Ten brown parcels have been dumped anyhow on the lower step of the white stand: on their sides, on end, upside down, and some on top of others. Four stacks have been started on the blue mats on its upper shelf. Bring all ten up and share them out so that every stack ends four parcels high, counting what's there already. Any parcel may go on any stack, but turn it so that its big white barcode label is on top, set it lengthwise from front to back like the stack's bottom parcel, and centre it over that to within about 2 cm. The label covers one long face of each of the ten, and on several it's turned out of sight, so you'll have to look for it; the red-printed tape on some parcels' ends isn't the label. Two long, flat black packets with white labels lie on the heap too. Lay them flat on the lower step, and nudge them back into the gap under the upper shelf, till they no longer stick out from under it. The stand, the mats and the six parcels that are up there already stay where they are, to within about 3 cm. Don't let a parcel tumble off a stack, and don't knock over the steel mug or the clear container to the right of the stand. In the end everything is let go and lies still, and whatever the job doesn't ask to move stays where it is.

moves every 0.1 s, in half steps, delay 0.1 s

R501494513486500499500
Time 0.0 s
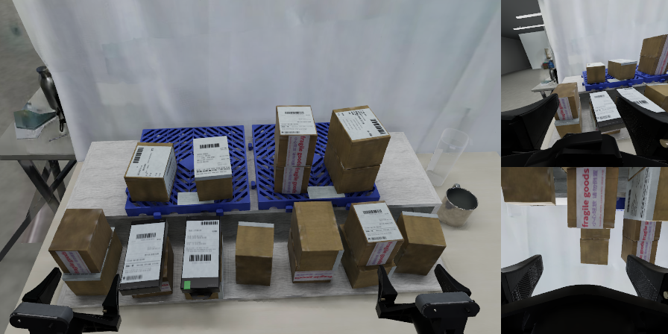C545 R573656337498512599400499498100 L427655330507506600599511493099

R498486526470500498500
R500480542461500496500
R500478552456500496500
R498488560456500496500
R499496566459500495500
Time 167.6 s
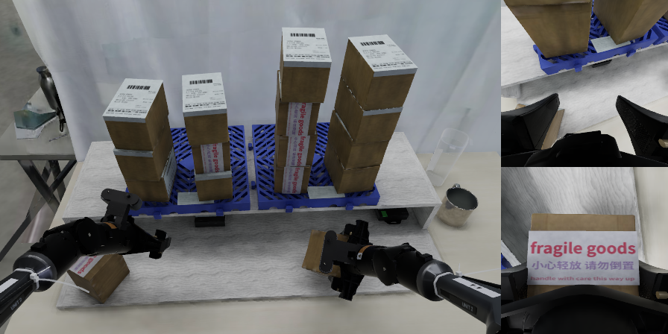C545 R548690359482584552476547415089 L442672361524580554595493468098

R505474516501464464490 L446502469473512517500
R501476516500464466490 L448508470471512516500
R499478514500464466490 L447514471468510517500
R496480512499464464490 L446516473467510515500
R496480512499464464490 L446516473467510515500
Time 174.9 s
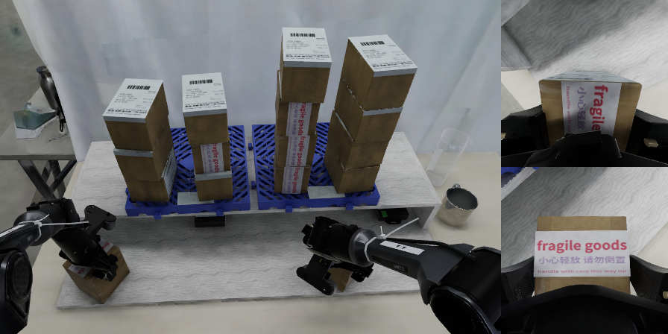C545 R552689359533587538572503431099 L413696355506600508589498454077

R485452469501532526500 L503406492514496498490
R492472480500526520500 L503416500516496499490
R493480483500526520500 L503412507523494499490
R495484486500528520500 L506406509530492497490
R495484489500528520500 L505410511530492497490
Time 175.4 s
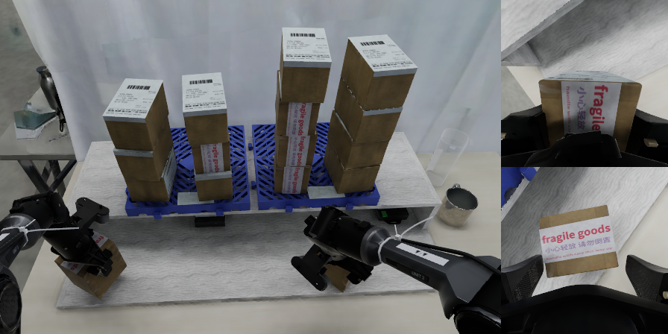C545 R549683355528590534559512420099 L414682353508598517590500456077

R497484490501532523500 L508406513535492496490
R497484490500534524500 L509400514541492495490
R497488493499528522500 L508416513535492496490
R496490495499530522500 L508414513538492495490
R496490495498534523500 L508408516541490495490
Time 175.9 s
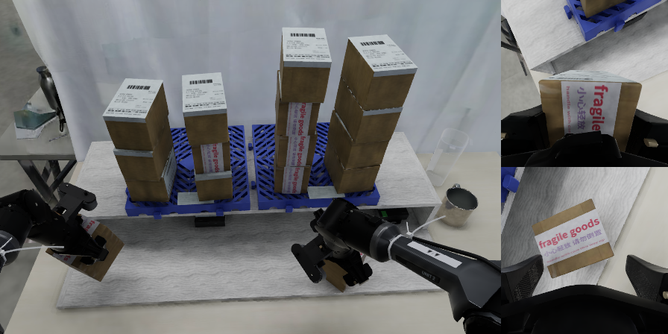C545 R549681354523593529541518410099 L416668353511593535592505461077

R496490495499528519500 L505422516534492497490
R495492496499532519500 L506414519540492496490
R495492496498534520500 L508404520544492497490
R497492498499528519500 L504414518538492498490
R496494499496530519500 L506408519540492496490
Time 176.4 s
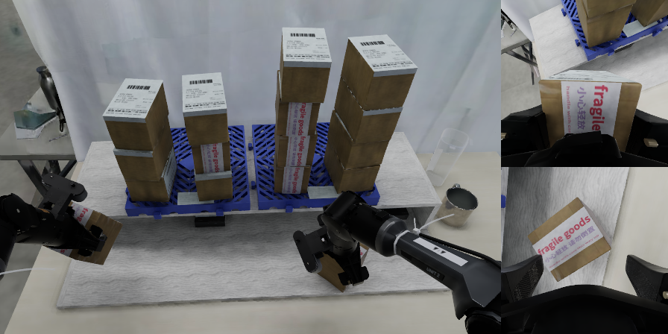C545 R548680353518595525519521404099 L418655354512583554594509466077

R496496499495534521500 L508400520544492494490
R496496502497530518500 L506408519540494496490
R494498501494530518500 L505398521544492497490
R496500502494534518500 L506388522548492495490
R496500502494528515500 L503396520542492496490
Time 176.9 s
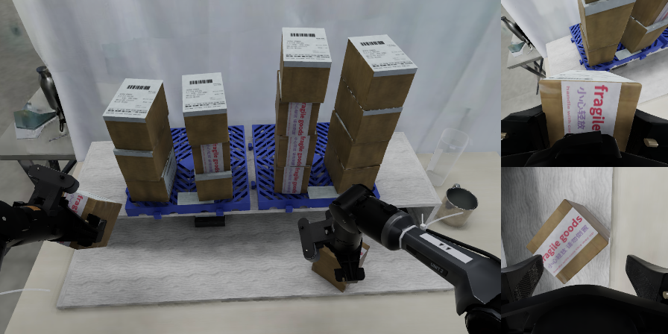C545 R548679354512597521498521402099 L421644356513572568595511471077

R495504504493530517500 L505386521545494496490
R495506504492532519500 L506378522548494495490
R495504504493530517500 L504388518544494494490
R495504506491532516500 L504380518546494494490
R497504508491534516500 L507374517547494492490
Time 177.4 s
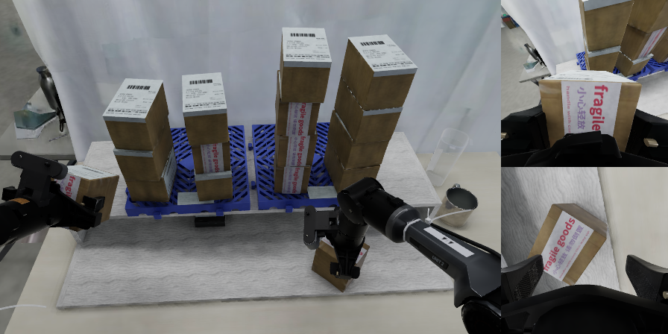C545 R548680355506599516477517404099 L423631359515556581596511474077

R497504508492530514500 L507382515544494494490
R497502508493530517500 L505376514545494493490
R497500510493532517500 L507370515546494491490
R499500512493530517500 L509378511543496492490
R499498514494530518500 L509372511544496490490
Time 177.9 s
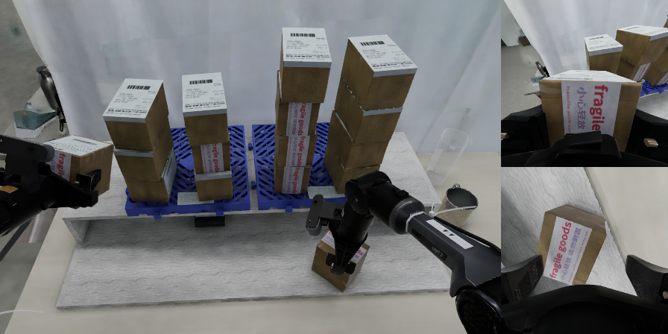C545 R549680357500599511456510411099 L424616362516537591597510479077

R503494517495530516500 L509374511544496490490
R502494518495528516500 L510378510541496490490
R498496513496520512500 L505402506533496492490
R499500512497516510500 L504416508529498494490
R501500513499514512500 L503424510527498493490
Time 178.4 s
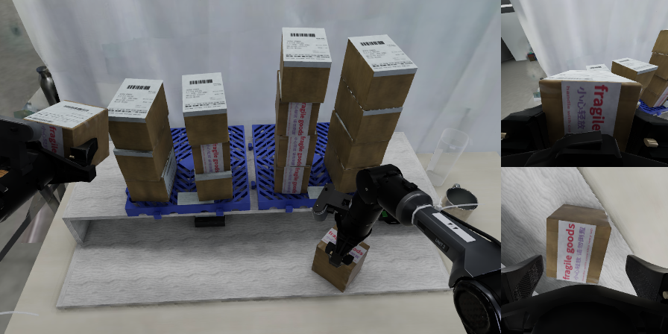C545 R550679360495599510442505418099 L426603365517521596598508481077

R502500514500514510500 L505424511525498493490
R501500516500512510500 L501426508525496493490
R499502514501510508500 L501432506522496494490
R498502516501510508500 L499436504520496492490
R495500516501510508500 L500438503519498494490
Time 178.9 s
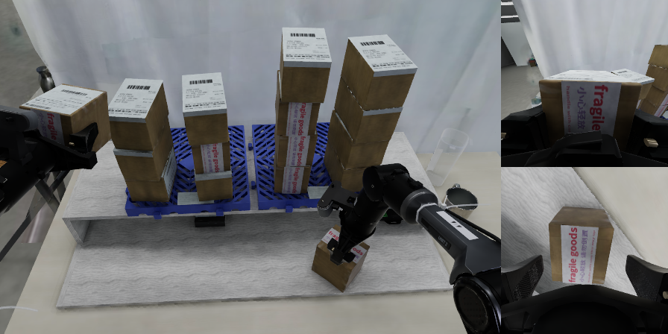C545 R552679361492599510437503422099 L427598368518513598598507481077

R495500516501510508500 L500438503521498495490
R497500518501510508500 L500438503521498495490
R497500515503508507500 L500444500518496496490
R495500514504504505500 L500450497514496498490
R493498513504504505500 L498454496514496498490
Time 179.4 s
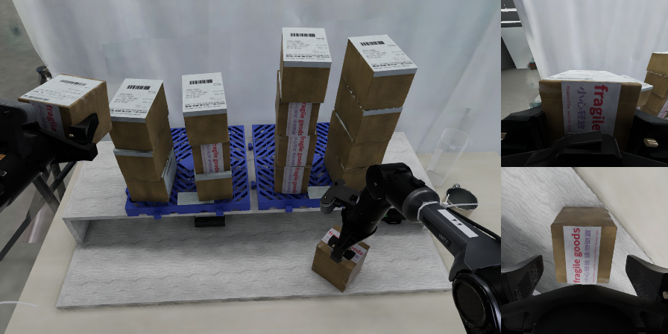C545 R552679362491599510434501425099 L428595369519508598598505481077

R493498510504502505500 L496456495513496499490
R493500510 L495458494513496499490
R494500508 L496458495511498498490
R495500506 L496464495510498500490
R496500505 L498476496507498497490
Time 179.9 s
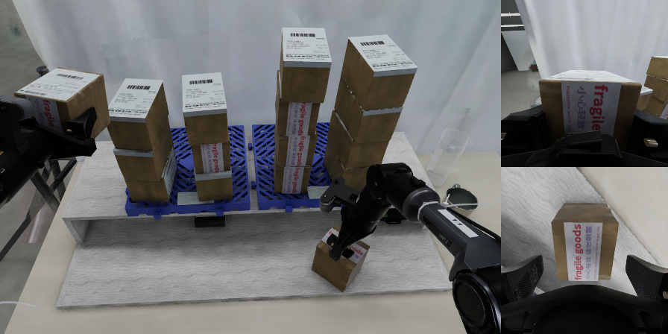C545 R551679363489599511433501426099 L427591369518505598598506482077

L497490498
L500496497
hold
hold
hold
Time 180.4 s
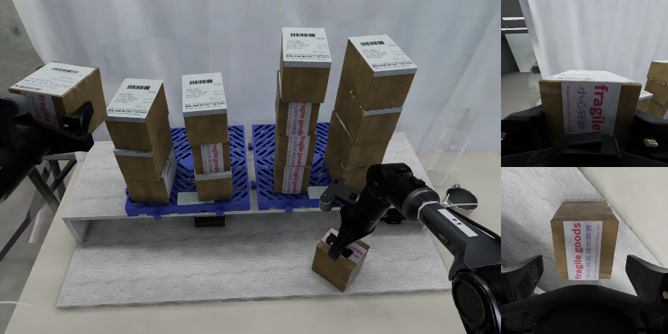C545 R551679363489599511433501426099 L427590369517503599598505483077

R499508502497500498500 L507482517508500496490
R499520502 L513464537516502492490
R500526500494500495500 L521462560520500490490
R498526499495500494500 L525472575517498490490
R501524496495500494500 L523486571511496491490
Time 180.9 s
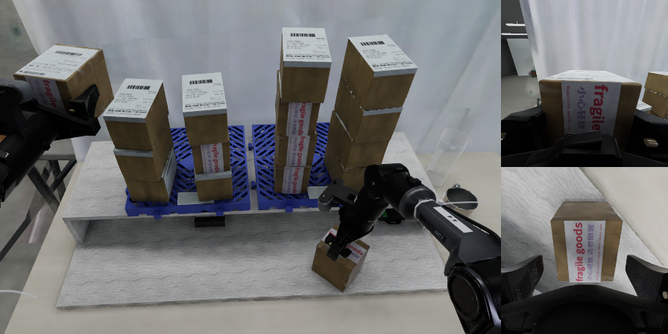C545 R551682364489599509432499426099 L431584376518492598598501482077

R501524496495500494500 L526498573506494495490
R502526494496500492500 L531504577504494498490
R502524494496498492500 L530506571503494500490
R503526492496498492500 L530516571500492500490
R504528491493498493500 L532520572499490502490
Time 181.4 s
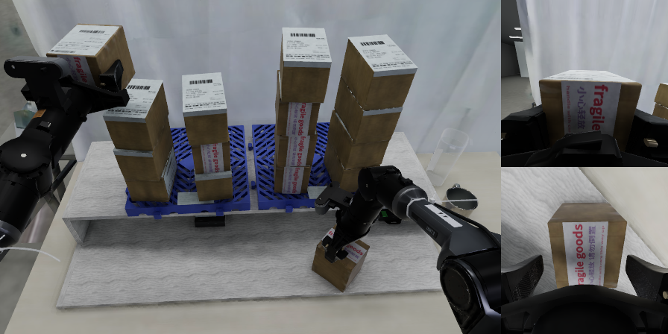C545 R551685365492599508432500427099 L436584391513488599599497487077

R504528488493500493500 L531522567500490503490
R504532488493500493500 L523532551498492503490
R503532490494498491500 L514538532
R503526490493498493500 L509528519
R503526490493498493500 L508530513500500507490
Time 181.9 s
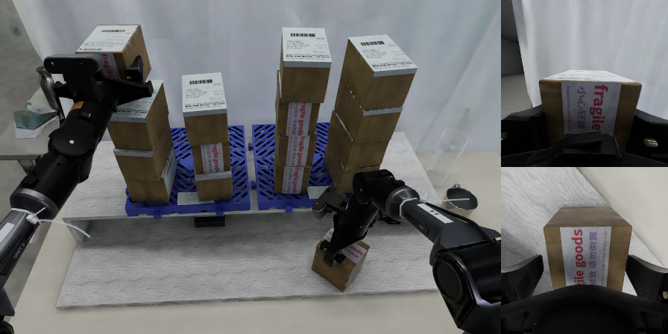C545 R551690365494600505432500427099 L440589401507489599600495493077

R505526489493498493500 L507536510500502507490
R504526491496498492500 L507538510500502507490
R504518491497498493500 L504530508498502506490
R503516490496498495500 L503526507498500506490
R504518488495498494500 L500522507500500507490
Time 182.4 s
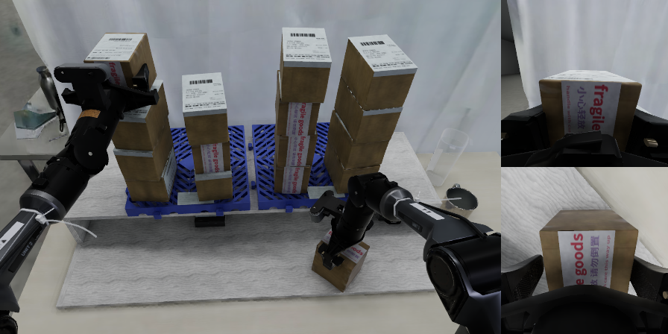C545 R551693365496600503432500427099 L442594402508489599600496491077

R504520488495498494500 L500524507
R504520488495500494500 L500526507501502506490
R504518488495500494500 L498526506
R504516488495498494500 L496520505
R504512488496498495500 L495514504
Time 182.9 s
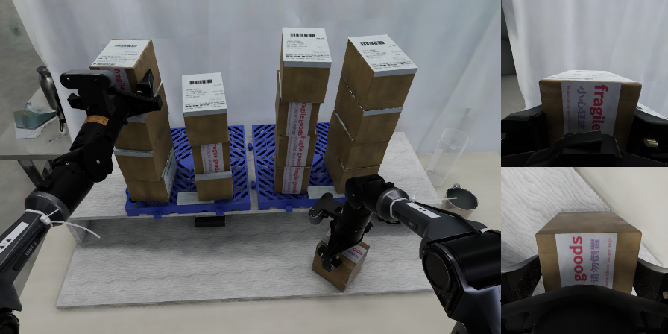C545 R551695364498600501431499427099 L443598403511489599599496489077

R503508490498498496500 L493508503
R503506490 L493506503
R504506488 L493506503
R504506488496498495500 L493506503
R504506491 L493506503
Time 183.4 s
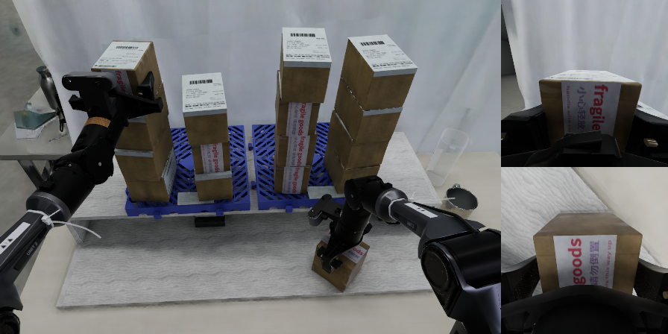C545 R551696364499600501432500427099 L443598403510489599599497489077

R502502494 L496504502
R504502495
hold
hold
hold
R500500500500500500461 L500500500500500500523
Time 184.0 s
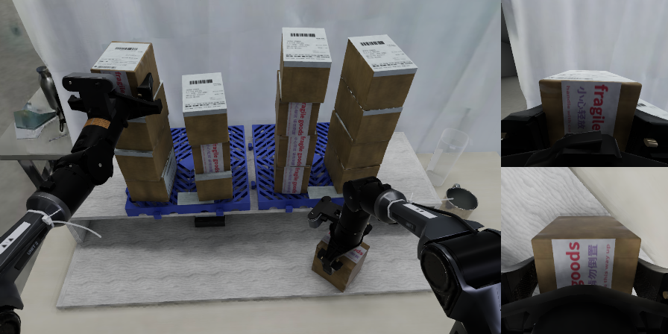C545 R551697363500600501432500427099 L442599403510489599599499490077

R500500500500500500461 L500500500500500500523
R500500500500500500475 L500502500498500499516
R500500500500500500483 L503510500
R500500500500500500484 L504512501494502501500
R500500500500500500485 L504512501494502501500
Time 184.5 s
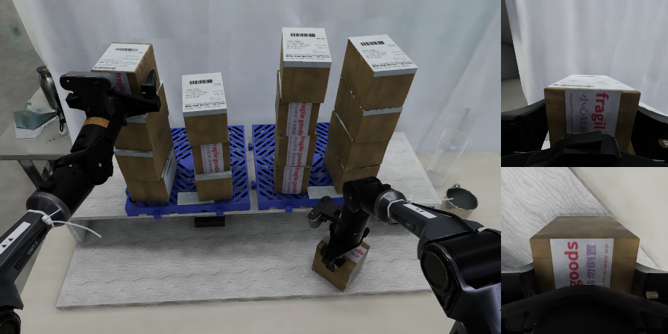C545 R551697363500600501432500426076 L442597403509486599600499491098

R500500500500500500485 L504510501494502501500
L503508500
L502506501
L498502489
L498500476
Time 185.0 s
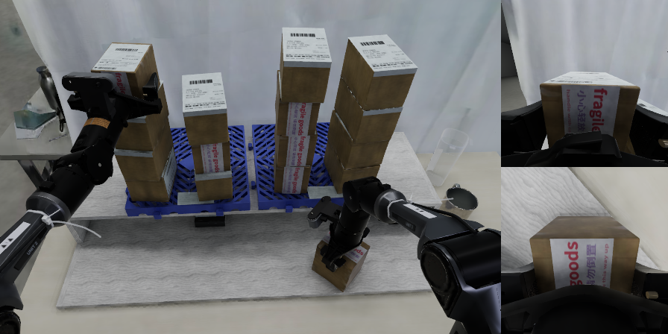C545 R551697363500600501432500426076 L442598403510489599599499490098

R498480499503500500490 L496502465
R497458498 L496510460
R487434491512498501490 L496514455494502501500
R479410488519496501490 L495516452493504500500
R478416496523496502490 L500516463493504500500
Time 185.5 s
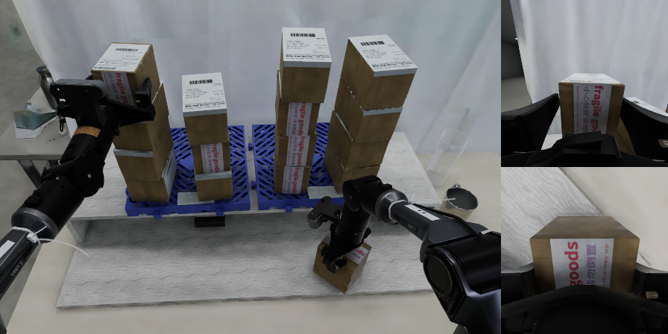C545 R550691361501600502433502426076 L441597394510489599599499489098

R474416491525498503490 L497522463490504500500
R471414489528498506490 L496526460486506502500
R469410485530496507490 L496530458485506504500
R467408484533496509490 L494530456483506503500
R467406484535496510490 L494534456480506503500
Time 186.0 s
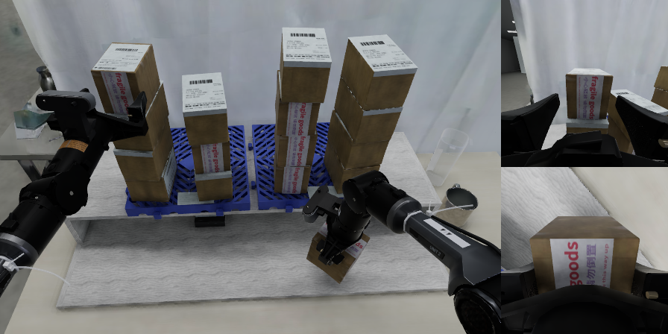C545 R545676358498598518435513425076 L440599385514495599599498486098

R469412488532496511490 L495534462480506503500
R468410489533496512490 L495534462480506503500
R465406490537496514490 L493536463480506503500
R467410491534496515490 L493534465480504503500
R465406494534496517490 L493536465479504502500
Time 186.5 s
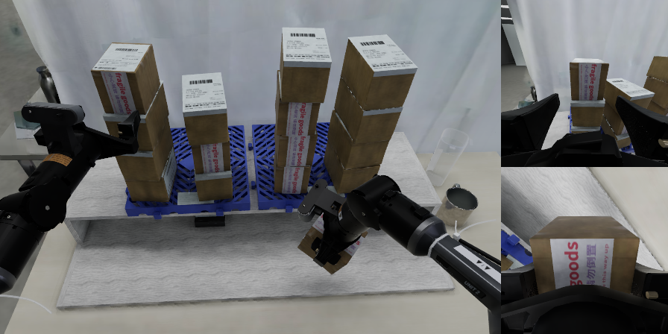C545 R539662354492593536437523426076 L438602377517507598598498483098

R460400498535496520490 L491536464477502501500
R460400501535498520490 L491536469479500502500
R456392506537498524490 L488536469478498504500
R455386507537498527490 L485536469478498504500
R457388508536498526490 L484534471480498503500
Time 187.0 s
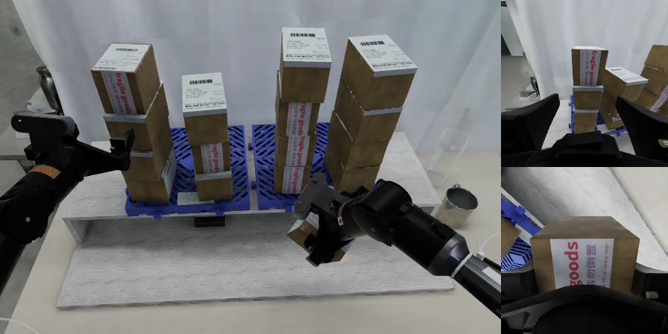C545 R532649352485586549436529429076 L436607369518520596598497482098

R453384510536498529490 L481528472480496503500
R452380512537498531490 L479526470480494503500
R453382513537498531490 L478524472480492503500
R452378515535500533490 L476520472483492503500
R451374516535502533490 L474518471483490503500
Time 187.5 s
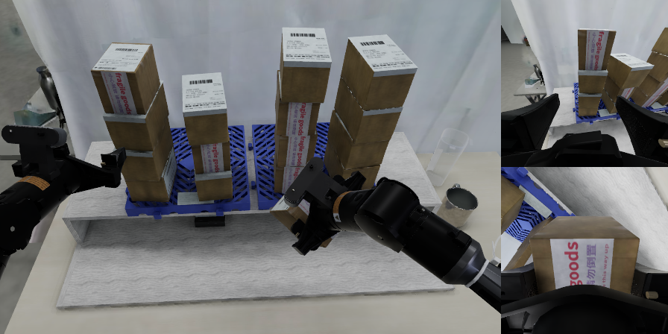C545 R524635353475575561432532434076 L433611363514532594599496486098

R453376518534502532490 L476516472483490503500
R449378523533502533490 L474516471483490503500
R447382526531504532490 L473516468483490503500
R447388526529504531490 L477516471483490503500
R447386529529504531490 L477514471483490503500
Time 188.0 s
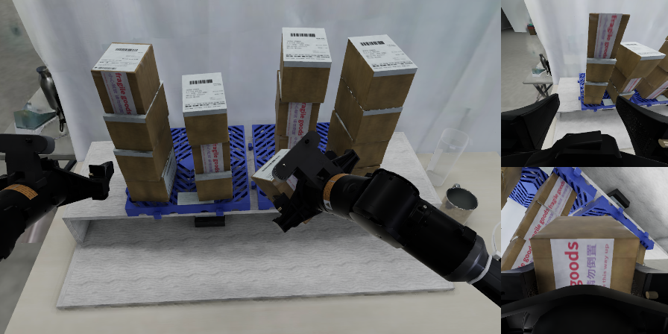C545 R515618357468561573425531441076 L428614356509543590600496492098

R448384531531506532490 L475514470483488503500
R451388531529506531490 L477514471483488503500
R449388533531506532490 L475514470483488503500
R451392534531506532490 L474514471483488503500
R454398533529506531490 L476514472484488501500
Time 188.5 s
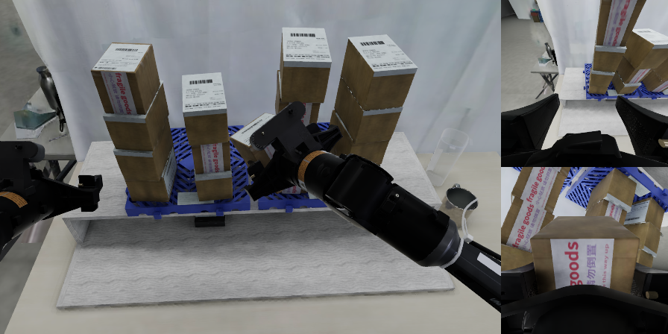C545 R505605364466546582417528451076 L424616350502553585600497499098

R466414523524504525490 L481510482489490502500
R473422520521502522490 L485510484492492501500
R477426518520502520490 L486510485493492503500
R478428516520502520490 L486510485493494503500
R479430515522500518490 L487508488494494501500
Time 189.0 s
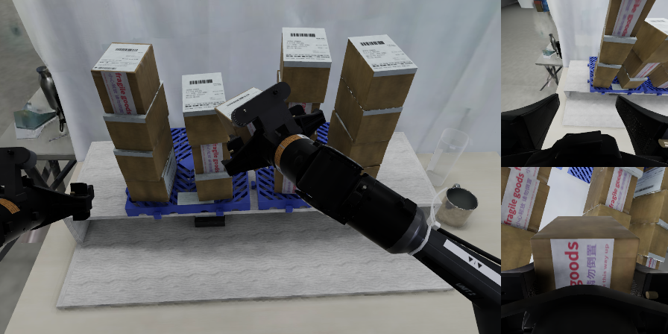C545 R499598370468537587413524458076 L422618346498558582600498504098

R483432510520500517490 L490508490494496501500
R485434507518498516490 L491506491
R488436506518498516490 L493506493496498502500
R488438506517498515490 L495506494496498502500
R488438506517498515490 L496508495496498499500
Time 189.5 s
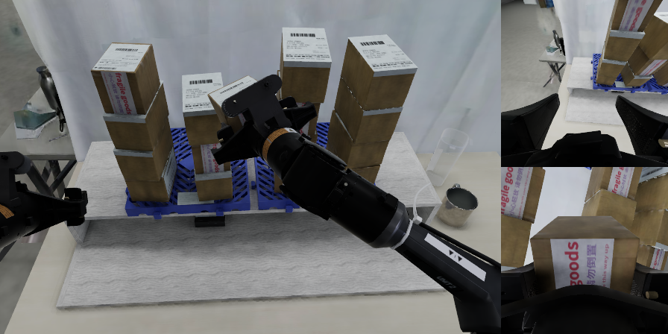C545 R496596373469532590411523461076 L420619343496560580600498507098

R490440503515498513490 L495506496
R496444499515498513490 L496504499
R498446496513496512490
R499446494513496509490
R500448493513494509490
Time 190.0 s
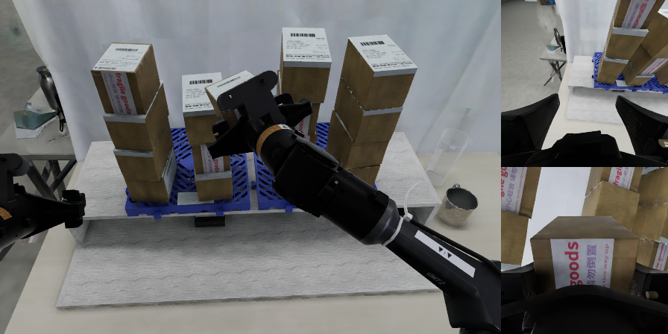C545 R495594374470530590410521463076 L419619343495561579600498508098

R500448493513494509490
R502458494511496508490
R505466494508498506490
R506476495505500504490
R505486496
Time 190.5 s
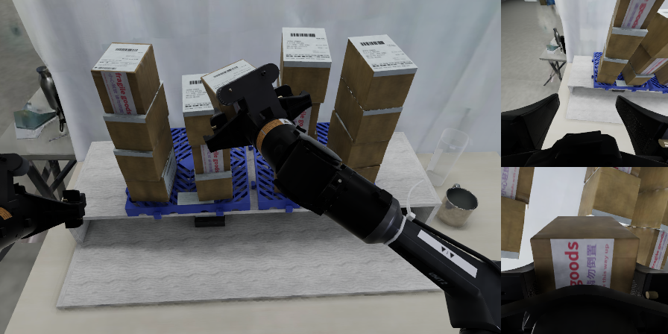C545 R494589374467524591410520462076 L419619343495561579600498508098

R504496498
hold
hold
R500506500
R500504500
R499504502
R500504503
R502504501
R502504501
R500504503
R502504501
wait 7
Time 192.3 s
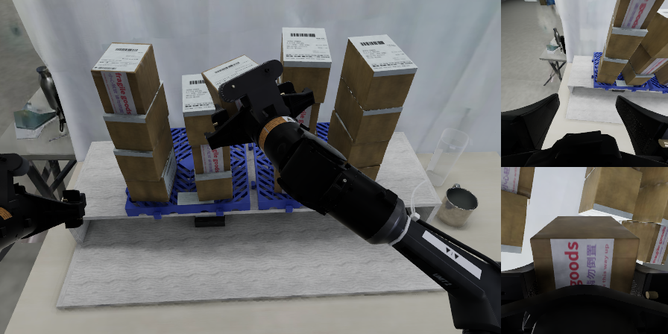C545 R495588373467523591410520462076 L419619343495561579600498508098

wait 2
R484488518507504507490
R470478538513510512490
R455470559520514517490
R445466569526514519490
R453472558523512516490
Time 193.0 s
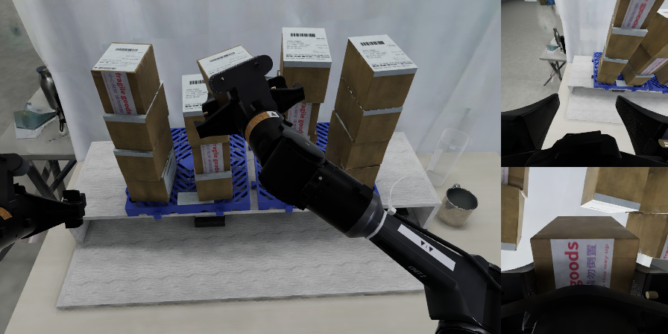C545 R490585381472514595406516470076 L419619343495561579600498508098

R457476560523512516490
R458476566524512518490
R465478559523510516490
R464486563524510518490
R461490568525512520490
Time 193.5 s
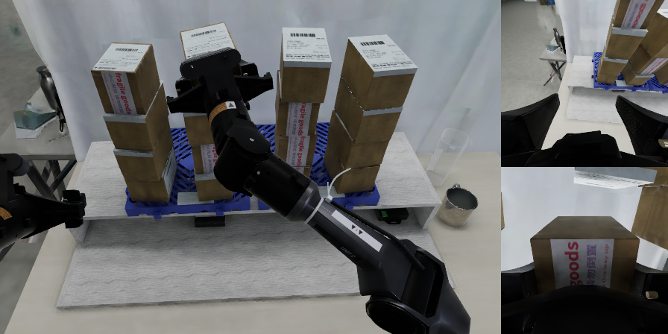C545 R481582393479498598403510479076 L419619343495561579600498508098

R471490553522510518490
R478510548511508515490
R485522541502506514490
R493518534499506512490
R501526526494504508490
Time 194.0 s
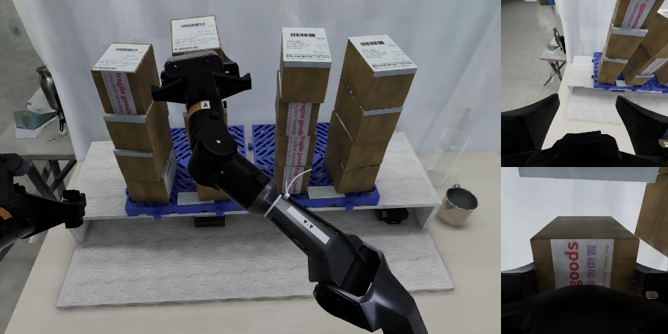C545 R475585402484488598401501484076 L419619343495561579600498508098

R506532519489504505490
R509532514487504501490
R509532514487504501490
R508530513488502499490
R506530512491502499490
